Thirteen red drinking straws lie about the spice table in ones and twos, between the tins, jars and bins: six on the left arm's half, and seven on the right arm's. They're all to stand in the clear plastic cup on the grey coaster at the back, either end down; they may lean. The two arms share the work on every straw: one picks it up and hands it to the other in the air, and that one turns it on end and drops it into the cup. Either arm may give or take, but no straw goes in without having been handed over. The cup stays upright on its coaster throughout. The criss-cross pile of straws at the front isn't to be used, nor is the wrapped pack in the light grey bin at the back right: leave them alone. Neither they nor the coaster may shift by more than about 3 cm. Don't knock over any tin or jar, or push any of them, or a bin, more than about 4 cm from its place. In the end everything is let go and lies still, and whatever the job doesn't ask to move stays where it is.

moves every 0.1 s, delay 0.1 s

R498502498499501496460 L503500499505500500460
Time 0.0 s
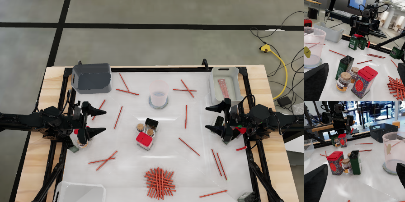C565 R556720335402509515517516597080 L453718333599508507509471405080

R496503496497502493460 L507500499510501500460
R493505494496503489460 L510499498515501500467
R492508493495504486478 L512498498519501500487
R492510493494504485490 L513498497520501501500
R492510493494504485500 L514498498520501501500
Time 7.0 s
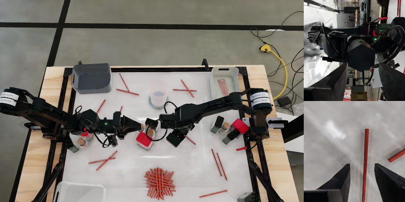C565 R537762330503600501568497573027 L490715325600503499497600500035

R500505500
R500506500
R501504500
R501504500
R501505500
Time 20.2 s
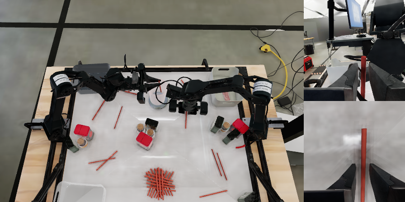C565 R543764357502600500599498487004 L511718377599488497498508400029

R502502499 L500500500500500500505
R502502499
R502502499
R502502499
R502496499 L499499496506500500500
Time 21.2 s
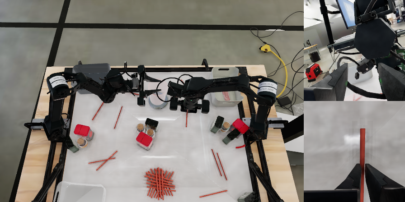C565 R544757356499600500599501487004 L511717372599491495498533406034

R493469499501498512497 L500500481521498502500
R494468499500499511497 L500500481521498502500
R493467499500498511497 L500500480521498501500
R491465499501498512497 L500500480521498501500
R490465499501498512497 L500501478521498502500
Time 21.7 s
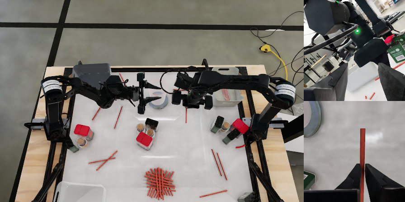C565 R540740356479598501597521491004 L511717361600495494499568426034

R489464498501499512497 L501501477522498502500
R487463497501498511497 L501501477521498501500
R486463498501498511497 L501501477521498501500
R491476499500499507497 L500500486512499501500
R488479498500499507497 L502499486512499501500
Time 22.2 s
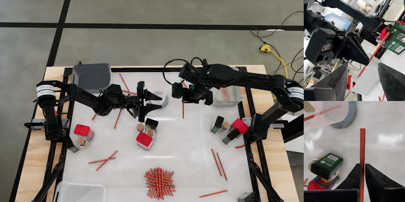C565 R535725356463593502593537493004 L511717351600498495499588452034

R483474496500499509497 L504497484515498501500
R485477497501499508497 L504497485513499501500
R484482497501499508497 L507493488514498501500
R480484495501498509497 L511487486517498501500
R478482495501498511497 L516484487522498501500
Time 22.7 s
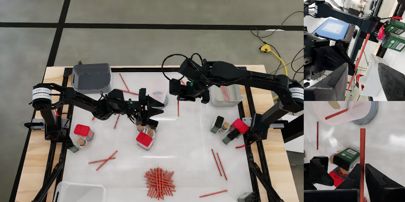C565 R526715354450587502587550496004 L514714342600501496498597477034

R479483494500498512497 L517485491521498501500
R484487495500499509497 L515488497515498501500
R488488497500499507497 L513491499508499501500
R494493498500499504497 L507494501
R498497500 L503498499
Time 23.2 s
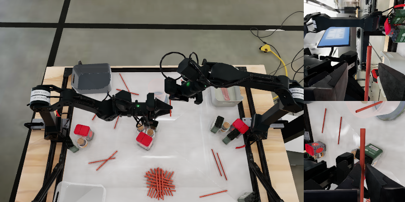C565 R519710352439579501579561498004 L521708340600503498497600499034

L500501500
hold
R500497500
R500498499
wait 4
L500500500500500500466
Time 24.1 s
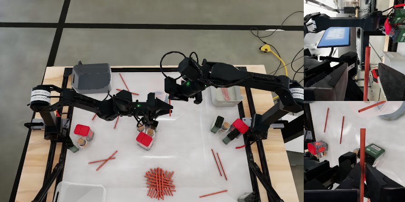C565 R519710352439579501579561498004 L521709340600503498497600499034

L500499500500500500466
L500500500500500500479
L500498500500500499494
L500499500500500500495
L500498500500500500495
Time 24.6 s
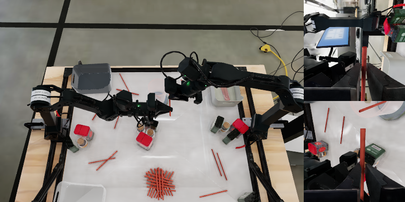C565 R519710352439579501579561498004 L521709340600504498496600499006

hold
hold
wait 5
R503497501500501500523
R507492501500501500523
R514495505501499498517 L498500501497500500495
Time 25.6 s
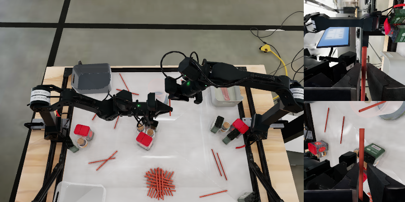C565 R520709352439579501579561498015 L521708340600504498496600499006

R519500509501496496500 L495501503494501500495
R521510514502494493500 L492501510487501500495
R519516516502494491500 L489500515482502499495
R517521517503493491500 L488501518479502499495
R515522516502493491500 L489502518479502499495
